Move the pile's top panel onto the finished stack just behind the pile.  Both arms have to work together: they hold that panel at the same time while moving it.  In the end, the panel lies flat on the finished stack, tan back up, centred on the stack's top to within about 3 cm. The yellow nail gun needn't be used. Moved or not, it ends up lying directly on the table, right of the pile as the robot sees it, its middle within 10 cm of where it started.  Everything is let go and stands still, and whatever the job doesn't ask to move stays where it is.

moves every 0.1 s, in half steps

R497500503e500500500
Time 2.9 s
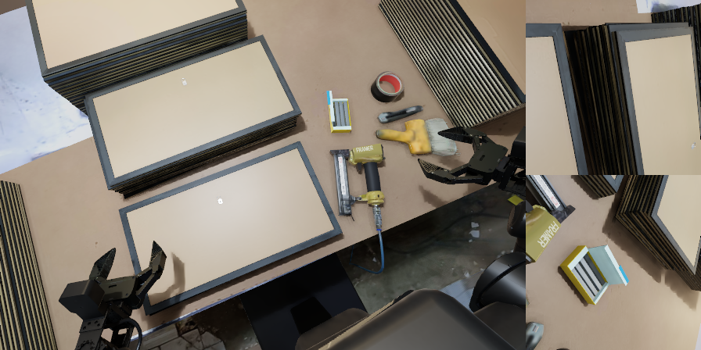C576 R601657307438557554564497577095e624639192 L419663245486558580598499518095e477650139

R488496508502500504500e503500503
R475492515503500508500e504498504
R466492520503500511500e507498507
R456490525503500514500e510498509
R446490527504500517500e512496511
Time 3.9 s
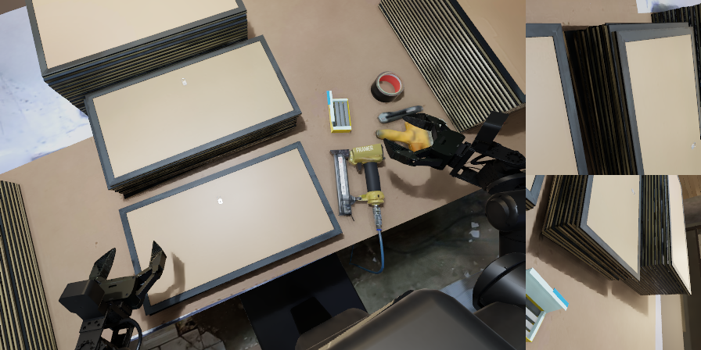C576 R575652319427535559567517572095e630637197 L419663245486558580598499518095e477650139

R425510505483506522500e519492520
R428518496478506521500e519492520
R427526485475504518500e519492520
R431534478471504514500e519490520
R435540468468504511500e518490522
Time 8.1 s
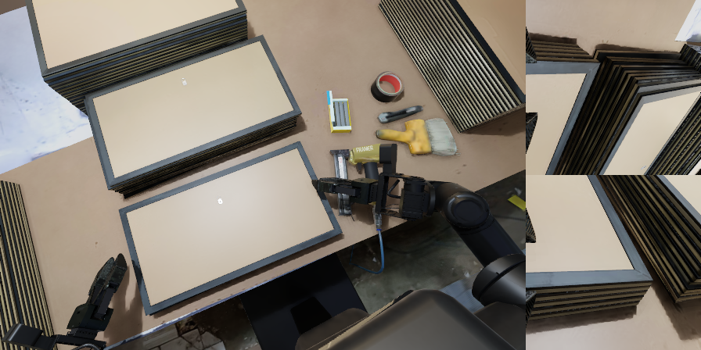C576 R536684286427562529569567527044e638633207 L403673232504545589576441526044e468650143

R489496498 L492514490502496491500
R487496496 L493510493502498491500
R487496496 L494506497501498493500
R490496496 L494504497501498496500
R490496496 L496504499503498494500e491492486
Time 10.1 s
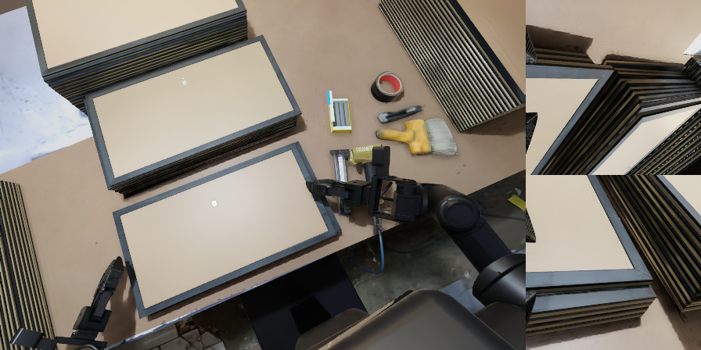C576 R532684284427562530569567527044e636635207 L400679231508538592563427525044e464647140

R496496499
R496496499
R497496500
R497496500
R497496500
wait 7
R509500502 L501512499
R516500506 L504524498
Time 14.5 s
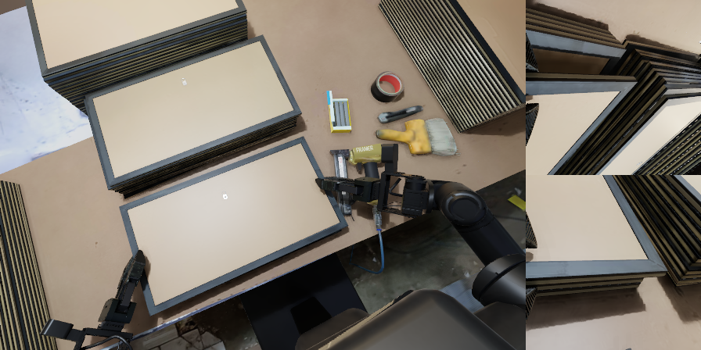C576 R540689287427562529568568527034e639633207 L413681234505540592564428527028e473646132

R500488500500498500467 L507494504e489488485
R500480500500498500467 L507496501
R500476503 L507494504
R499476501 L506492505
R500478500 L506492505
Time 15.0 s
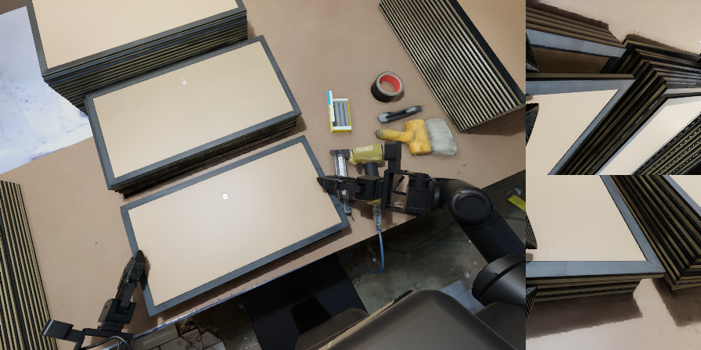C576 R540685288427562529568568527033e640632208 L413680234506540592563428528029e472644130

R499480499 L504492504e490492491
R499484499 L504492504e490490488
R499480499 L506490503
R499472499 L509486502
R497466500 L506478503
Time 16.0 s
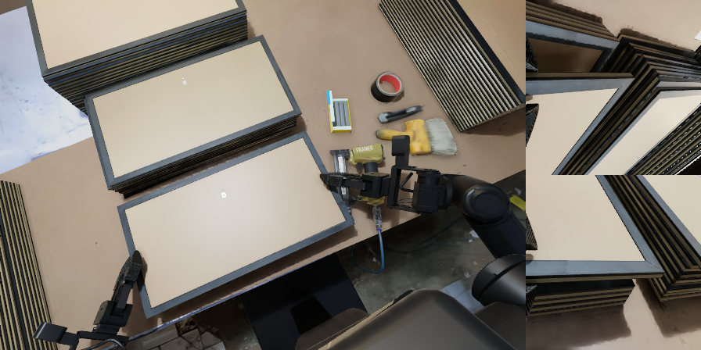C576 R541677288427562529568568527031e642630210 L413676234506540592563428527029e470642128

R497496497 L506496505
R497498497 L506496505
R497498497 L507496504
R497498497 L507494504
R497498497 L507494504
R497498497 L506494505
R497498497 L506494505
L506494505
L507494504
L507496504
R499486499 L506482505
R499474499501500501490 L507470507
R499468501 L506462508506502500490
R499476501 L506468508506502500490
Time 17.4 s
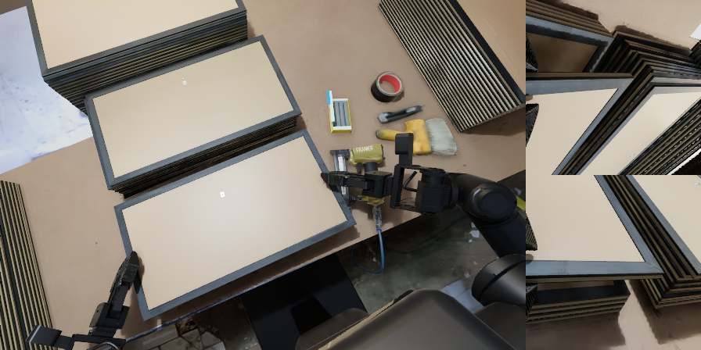C576 R540672288427561529568568528031e642629210 L413673234505539592563428528029e469642128

R497476506503500500490 L506470514e487492494
R498474509 L505466518506504500490e484492494
R496472510504500501490 L506464517506504500490
R496472513 L509468514
R494476519 L505468521506504500490
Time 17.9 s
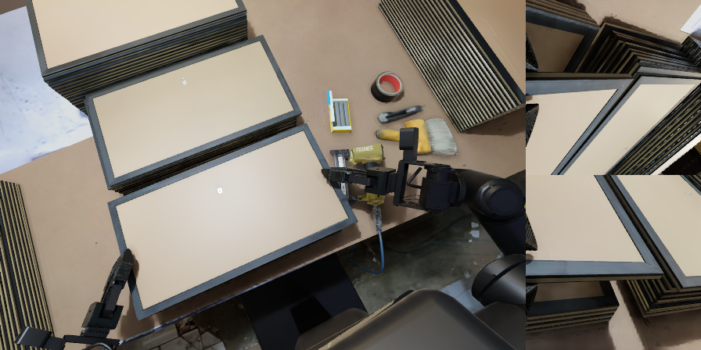C576 R539666290426560530567568529031e643629213 L412667236505538592564428527029e466641128

R491480524503500503490 L503470530507504501490e479496505
R491482527 L503474532506504500490e476496505
R494484524 L504480528
R491488527 L503484530
R491492530 L503486532
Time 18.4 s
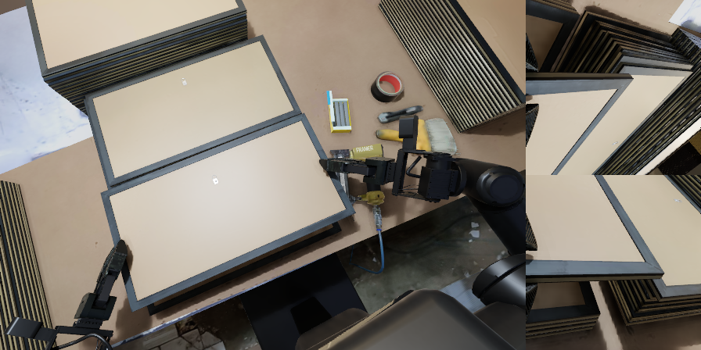C576 R537663295426559531567568530030e643629220 L409663242504537593564428526029e461641130

R490494532 L502486534
R491494530503500500490 L502486534
R491494530 L502486534
R491496530 L502488534e478498512
R490496532 L502490534e478496512
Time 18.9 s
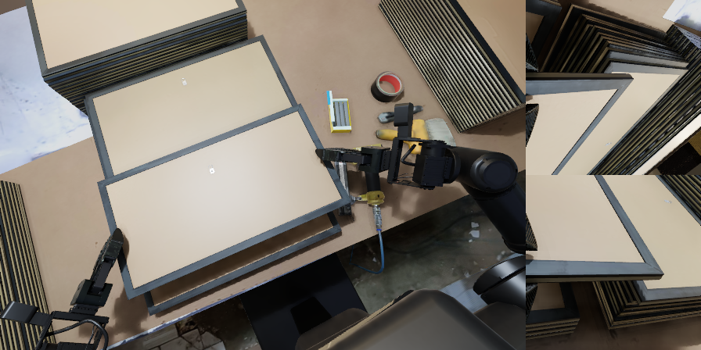C576 R535661301425559531566568531030e643629227 L407662248505537593564428526029e457642134

R491498530 L502490534
R491498530 L502490534
R490498532 L500490535
R490498532 L500490535
R491498530 L502490534
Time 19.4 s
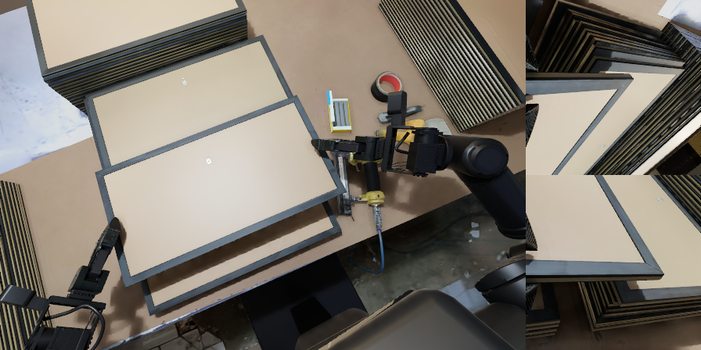C576 R532661309425559531567568531030e641629235 L404662256505537593564428526029e452642140

R491498530 L502490534
R490498532 L500490535
R490498532 L500490535
R491498530 L500490535
R491498530 L500490535
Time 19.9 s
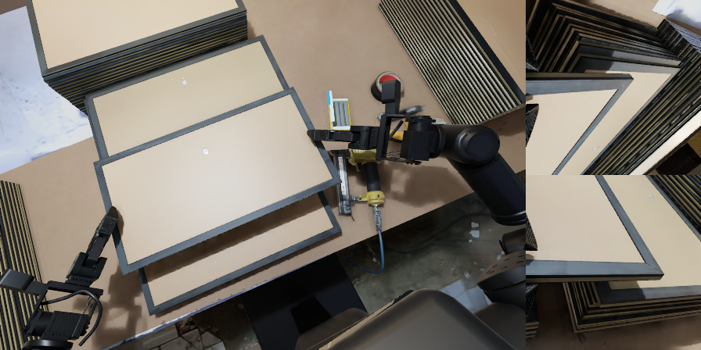C576 R529661316426559531567568531030e638629242 L402662263505537593564428525029e448642145

R490498532 L500488535
R489498530 L499488534
R490498529 L499488534
R491498530 L500490535
R490498532 L500490535
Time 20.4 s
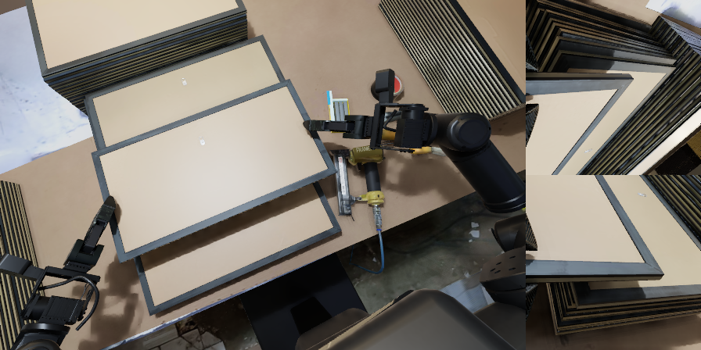C576 R527661322426559531567568531030e636629248 L399662269505537593564428525029e445642150

R490498532 L500488535
R491496530 L499488534
R491496530 L499488534
R490498532 L499488534
R490498532500502500490 L497488536
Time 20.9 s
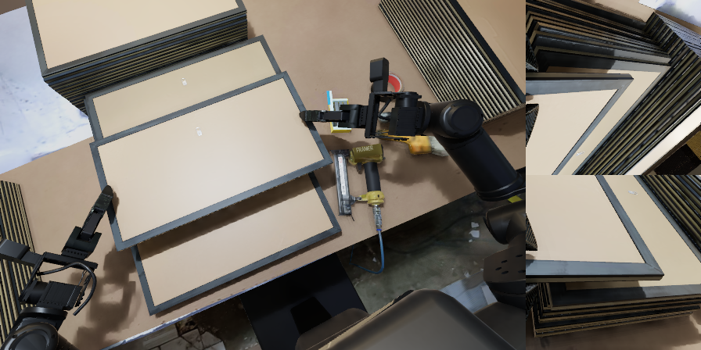C576 R524661329426559531567568531030e632629254 L396662276505537593564428525029e441641156

R490498532 L499488534
R490498532 L499488534
R489496533 L499488534506504500490
R489496533 L499488537506504500490
R490496534 L500488535
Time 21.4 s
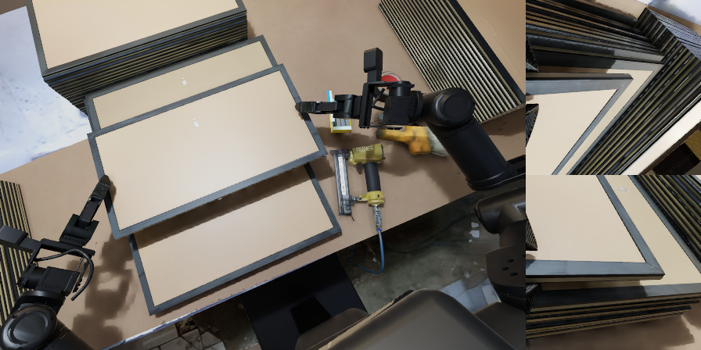C576 R522662335426559531567568530030e628629259 L394662283505536593565428525029e438640162

R490496534 L500488535
R489496533 L499488534
R489496533 L499488534
R489496533 L499488534
R489496533 L499486534
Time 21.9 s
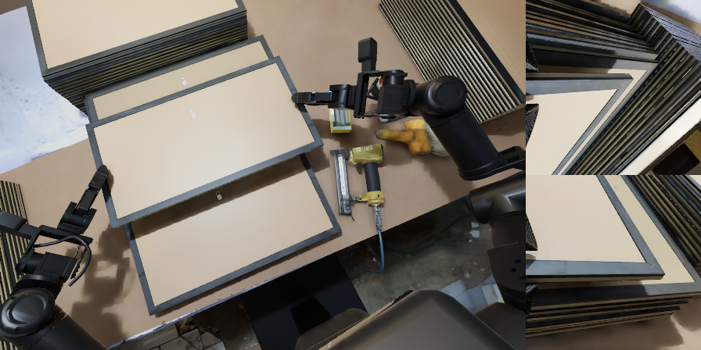C576 R519662342426559531567568530030e623628264 L391662290505536593565428525029e435638168

R489494533 L499486534
R489494533 L497486536
R489496533 L499488534
R489496533 L499488534
R489496533 L497488536
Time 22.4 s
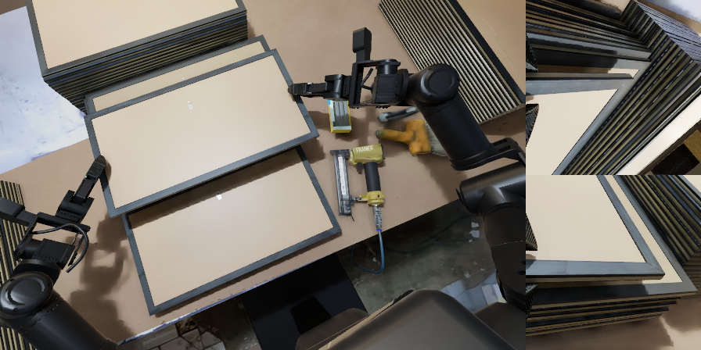C576 R517662349426559531567568530030e617627269 L388662297506536593565428524029e433636175

R489496533 L497486536
R489496533 L497486536
R489496533 L497488536
R489496533 L497490536
R489496533 L497490536
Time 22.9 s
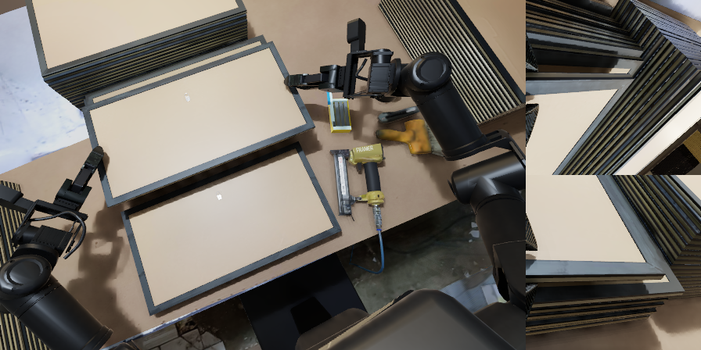C576 R514662355426559531567568531030e613625274 L386662303506536593565428524029e431633181

R489496533 L497488536
R490498534 L497488536
R490498534 L497490536
R489498533 L497492536
R489498533501504501490 L497490536
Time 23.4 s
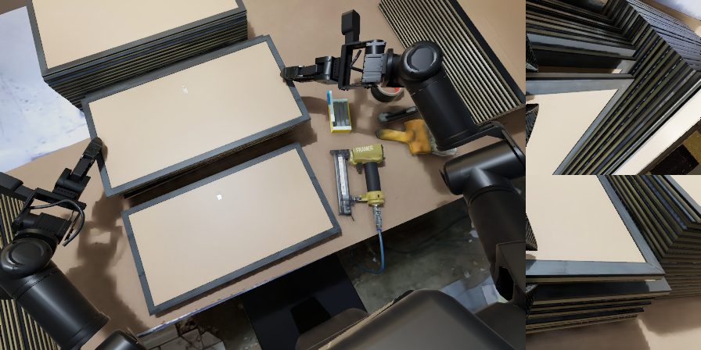C576 R511663362426559531567568531030e607622279 L383663310506536593565428524029e429629189

R490500532 L497492536501504499490
R491502530 L497494536
R490502529 L497492533
R491500527 L500492530e504488531
R493500526 L500492527e506488529
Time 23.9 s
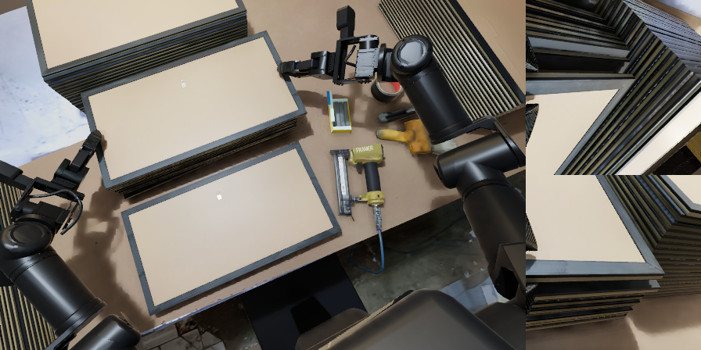C576 R509665367426559532567568530030e602620281 L381665316507537593565428524029e428624196

R495498517 L504488520
R495500514 L504492517
R496504516 L504496520
R495504517 L502498521
R498506514 L505500518
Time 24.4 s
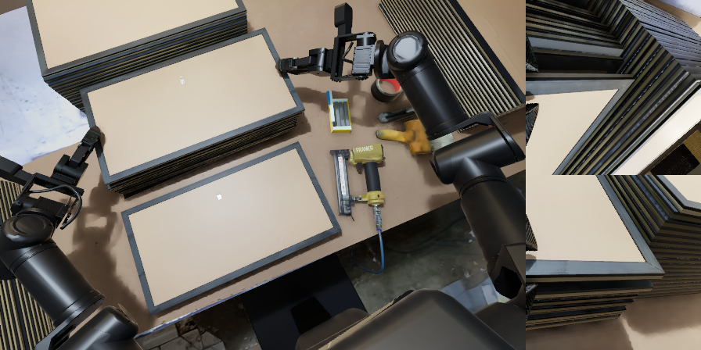C576 R508665370425558532566568530030e599618283 L380665319507536593565427523029e428621200

R499506513 L506502514
R500504508499502499514 L508500510501500499514
R502500507499502499509 L507500507501500499509
R506498508500502500510 L504498504501502499510
R509496511500502500505 L500500500500502500505
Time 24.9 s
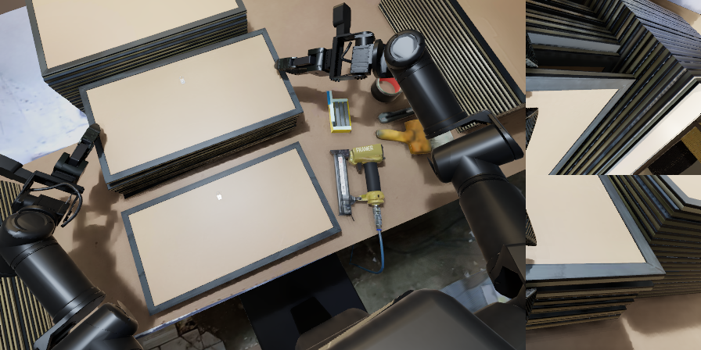C576 R508666371425559531566568530039e598617284 L380664320508535593565427522037e428620202

R512496511 L496500499
R515494513 L494500497
R513496512 L494500497
R512496511 L496498499
R515502511 L496496499
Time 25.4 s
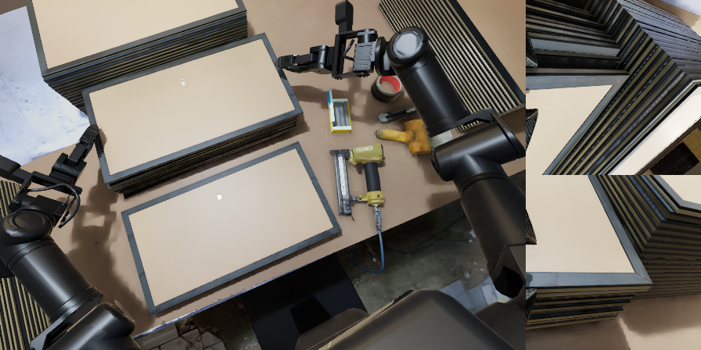C576 R509665371425558531566569531041e598616284 L379665320508536593565427522038e427618202

R516502512 L493496499
R519504512 L494492500
R519504512 L494490500
R519506512 L493494499
R517504511 L493496499
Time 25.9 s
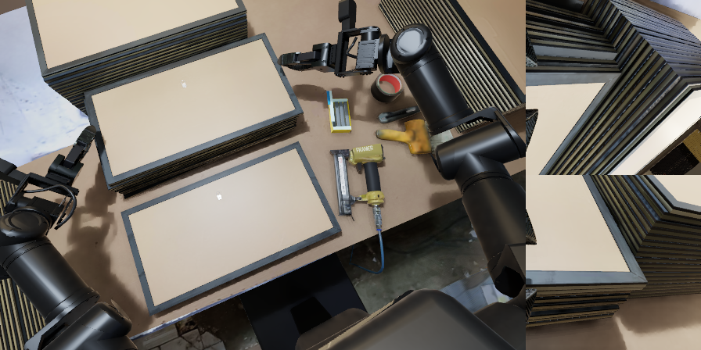C576 R510663372424558531565569531041e599615285 L377664319508536593565427523038e427617203

R516506509 L494494500
R515506508 L497496500
R512508508 L499496501
R512508508 L499496501
R510508507 L499496501
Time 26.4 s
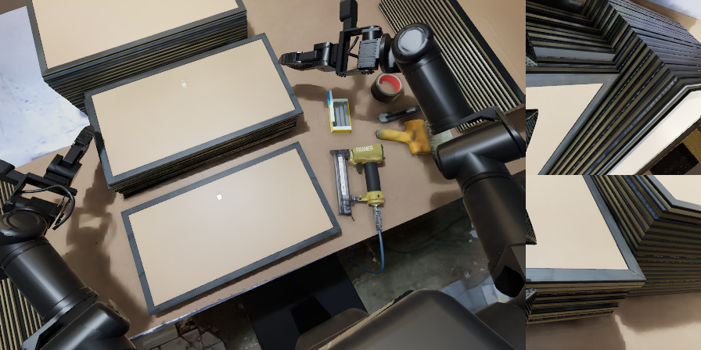C576 R511663373425558531566569531041e599615285 L376664319508536593565427523038e426616203

R510508507
R510508507
R510508507
R510508507
R510508507
R507504504
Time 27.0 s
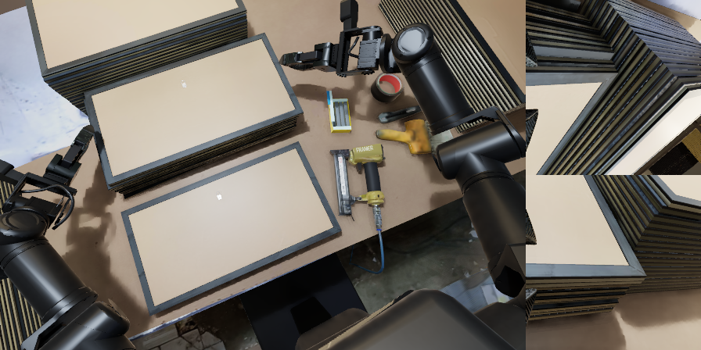C576 R512664373425558532566568530041e599615285 L376664319508535593565427522038e426616203

R504502504
hold
hold
R507490501500500500515 L496490496500500500517
R516482501500500500515 L490482491500500500517
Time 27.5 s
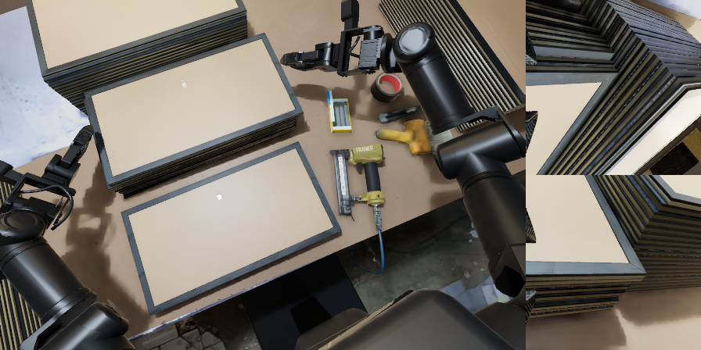C576 R512664373425559531567568530043e599615285 L376663319508536593565427522042e426615203

R522474506503502500511 L485476489500500500513
R517472505503502500525 L488472492500500500525
R511474499500500500522 L494468495501500499522
R508474500500500500516 L496468496503500500516
R507470501500500500507 L497470494501500501507
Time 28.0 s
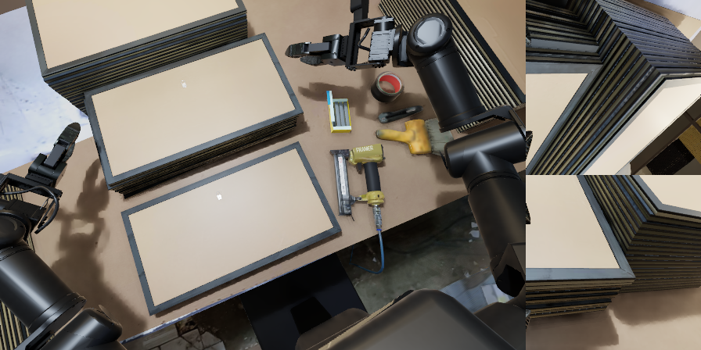C576 R516657373426559532567568530075e602613285 L374655317508535593565427522074e424614201

R504468501500500500517 L498474496500500500517
R503466503500500500515 L500474497500500500516
R500478503501500501512 L500484500499500499513
R500490503501502501506 L500492500500500500506
hold
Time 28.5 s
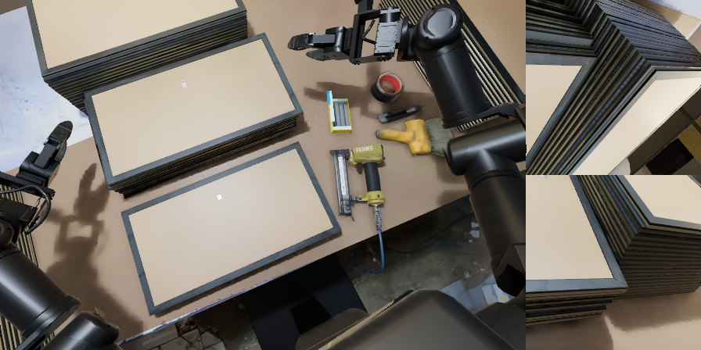C576 R516652373426559532567568530091e603612286 L373651316508535593565427522091e423614200

hold
hold
hold
hold
hold
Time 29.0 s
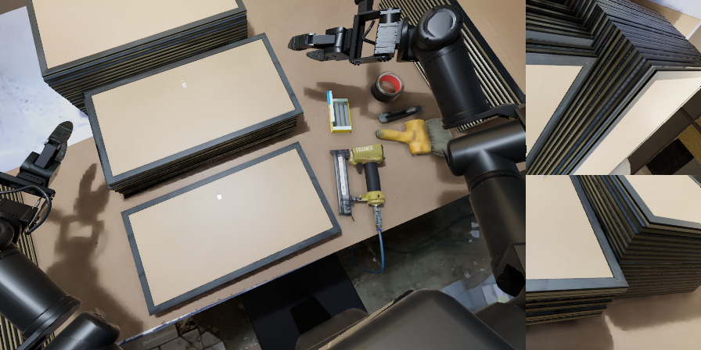C576 R516652373426559533567568530091e603612285 L373651316508535593565427522091e423614200

hold
hold
hold
hold
hold
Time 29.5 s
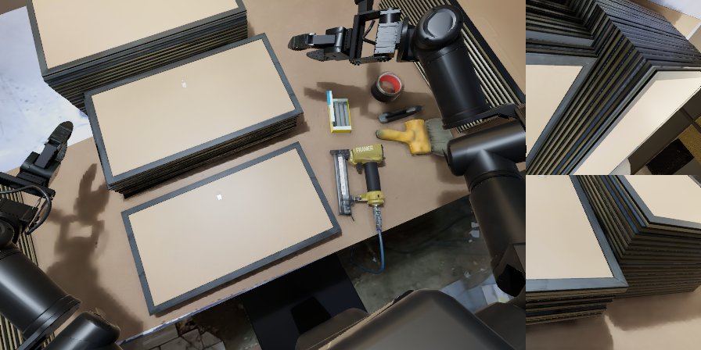C576 R516652373426559533567568530091e603612285 L373652316508535593565427522091e423614200

hold
hold
hold
hold
hold
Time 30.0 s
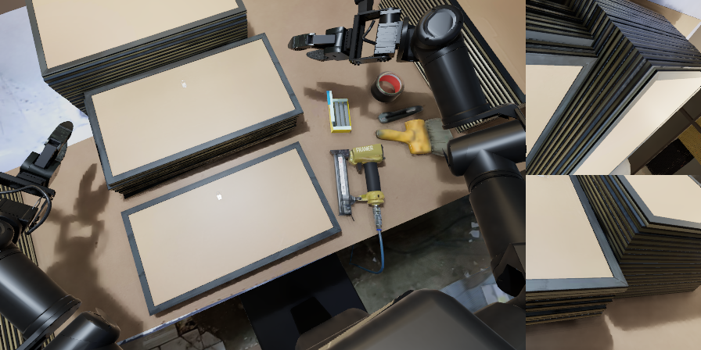C576 R516652373426559533567568530091e603612285 L373652316508535593565427522091e423614200

done
